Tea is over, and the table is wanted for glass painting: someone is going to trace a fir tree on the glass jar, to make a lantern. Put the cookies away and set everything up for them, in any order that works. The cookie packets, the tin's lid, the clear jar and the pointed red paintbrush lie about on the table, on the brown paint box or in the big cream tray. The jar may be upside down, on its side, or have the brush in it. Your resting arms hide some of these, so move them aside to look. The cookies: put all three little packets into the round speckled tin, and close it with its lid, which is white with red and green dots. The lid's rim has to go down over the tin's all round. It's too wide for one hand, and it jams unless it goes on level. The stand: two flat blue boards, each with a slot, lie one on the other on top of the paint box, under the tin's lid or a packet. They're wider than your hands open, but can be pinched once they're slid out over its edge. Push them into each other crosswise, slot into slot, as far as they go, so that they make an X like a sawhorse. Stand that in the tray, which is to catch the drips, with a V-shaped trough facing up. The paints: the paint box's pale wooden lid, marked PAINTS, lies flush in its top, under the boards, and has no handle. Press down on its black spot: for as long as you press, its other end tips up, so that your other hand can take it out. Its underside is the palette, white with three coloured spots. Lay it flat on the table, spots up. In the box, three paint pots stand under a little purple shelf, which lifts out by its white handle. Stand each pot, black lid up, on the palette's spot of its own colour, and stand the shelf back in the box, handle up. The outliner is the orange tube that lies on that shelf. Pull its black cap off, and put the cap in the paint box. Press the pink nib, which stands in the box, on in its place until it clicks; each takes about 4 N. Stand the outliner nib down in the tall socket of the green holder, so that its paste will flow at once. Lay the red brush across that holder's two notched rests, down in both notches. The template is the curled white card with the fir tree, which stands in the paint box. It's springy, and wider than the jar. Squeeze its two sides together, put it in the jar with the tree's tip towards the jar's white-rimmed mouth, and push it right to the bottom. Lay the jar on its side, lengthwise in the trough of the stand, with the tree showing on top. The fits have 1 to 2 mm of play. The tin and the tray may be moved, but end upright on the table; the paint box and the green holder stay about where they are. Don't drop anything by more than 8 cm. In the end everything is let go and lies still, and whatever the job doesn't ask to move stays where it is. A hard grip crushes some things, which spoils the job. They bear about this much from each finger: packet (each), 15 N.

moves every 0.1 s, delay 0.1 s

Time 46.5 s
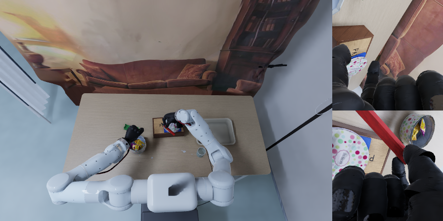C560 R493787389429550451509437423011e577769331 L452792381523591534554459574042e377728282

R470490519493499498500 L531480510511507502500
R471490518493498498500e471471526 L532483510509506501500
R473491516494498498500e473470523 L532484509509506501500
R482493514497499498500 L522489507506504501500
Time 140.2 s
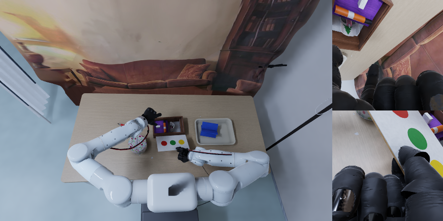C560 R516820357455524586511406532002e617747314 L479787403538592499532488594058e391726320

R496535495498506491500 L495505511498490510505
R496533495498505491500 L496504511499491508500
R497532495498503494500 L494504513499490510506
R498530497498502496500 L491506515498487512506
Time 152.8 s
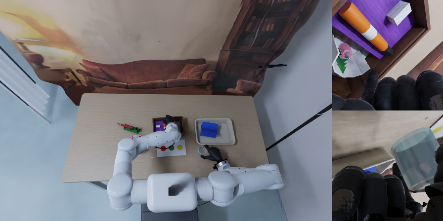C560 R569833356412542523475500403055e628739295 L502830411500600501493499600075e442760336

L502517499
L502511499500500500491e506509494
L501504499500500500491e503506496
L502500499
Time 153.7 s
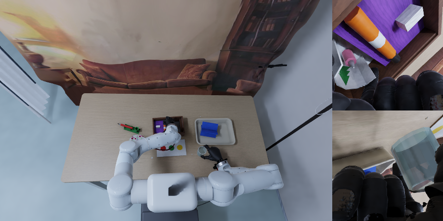C560 R569833356412542523475500403055e628739295 L503834410500600500493500600063e443763334

L504499500500500500489
L505498501500500500492
L506498501500500500488
L505499501500500500491
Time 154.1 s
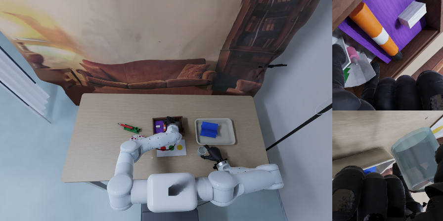C560 R569833356412542523475500403055e628739295 L505834410500600501493500600045e445763334

L505500501500500500487
L505500500500500500491
L504500500
hold
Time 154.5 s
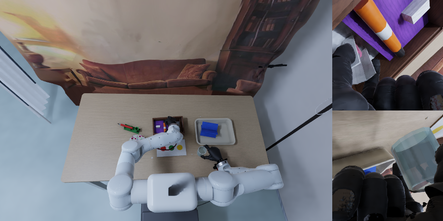C560 R569833356412542523475500403055e628739295 L506834410500600501493500600036e446762335

L500489500
L500478500
L500472502e493494504
L501473502e494495503
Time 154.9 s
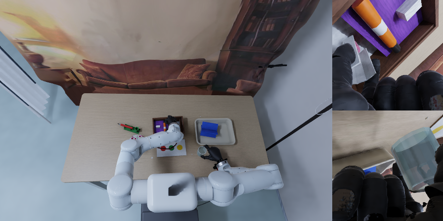C560 R569833356412542523475500403055e628739295 L506827411500600501493499600036e445760336

L501474500
L500473501
L500472502
L501472501
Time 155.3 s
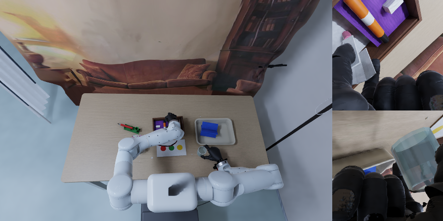C560 R569833356412542523475500403055e628739295 L506817410500600500493500600036e442757338

L501483501
L500494501
hold
hold
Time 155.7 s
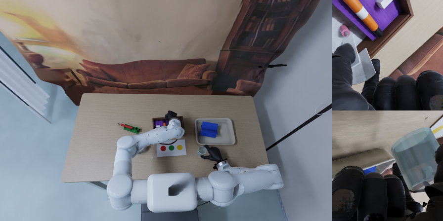C560 R569833356412542523475500403055e629738295 L507812411500600501493499600036e440755339

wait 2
R493489507500499499490 L499493498500500496500
R486478514500499497490 L499486495501501491500
R482470519502499498490 L499482495502501489500
R481470518502499499490 L499483493502501489500
R482471518502499498490 L500482493502502488500
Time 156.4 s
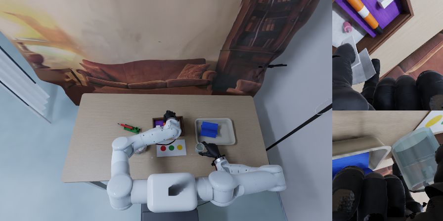C560 R562823362414546522477502403055e630734293 L506805408516599503494498600036e431756336

R482471518502499498490 L499483493501502488500
R477472523502499497490 L498479492502501486500
R471472529502499497490 L498475491503501484500e475514481
R469479530502498498490 L499477491502502485500e479515481
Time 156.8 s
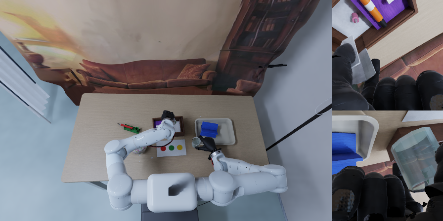C560 R554814370416550522478505403055e630733294 L505798405533594505496496600036e423758332

R471487527502498498490 L499480492501502487500
R475493524501499498490 L498483494502501489500
R476496525501499498490 L498483494502501489500
R475498526501499497490 L499483493501501489500
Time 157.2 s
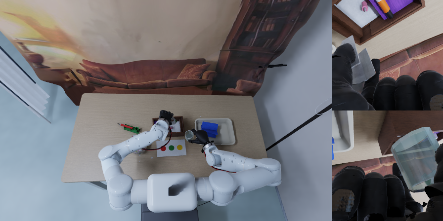C560 R541810382418553521480507402055e626737304 L505790402550586506498494600036e415763325

R475499526501499497490 L498482494502501489500
R474498527501499498490e486515522 L499490497501500494500
R475499527501499498490e485516522 L499498499
R477500524501499498490 Le502505497
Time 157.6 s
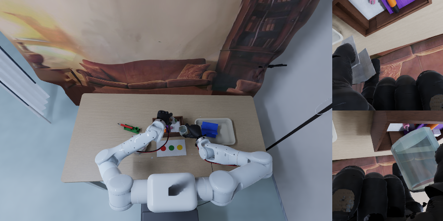C560 R532810391419555520482509402055e621741312 L504786400556582507497493600036e413764322

R486501515 Le502505497
R489500514501500499490
R489501514501500498490
R488499513
